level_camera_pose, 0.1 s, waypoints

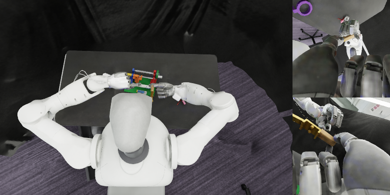R 53 993 382, -76 -62 -20, 65 -74 -15, 12, tips -35 -88 192, -34 -107 192, -17 -77 100, 3 -78 93, 23 -84 83. L -49 947 368, 62 74 26, 73 -67 14, 29, tips -45 76 198, -43 113 197, -20 75 101, 1 77 96, 18 80 85. Camera 1240, 1 95 30, 100 -1 0
R513748345424438480565426485012t500500500i500500500m500500500r500500500l500500500 L488737342562574526573433514029t500500500i500500500m500500500r500500500l500500500

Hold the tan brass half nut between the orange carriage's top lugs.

R512747345427434482569429486000 L489736341561575527575435510032t500501500i500499500
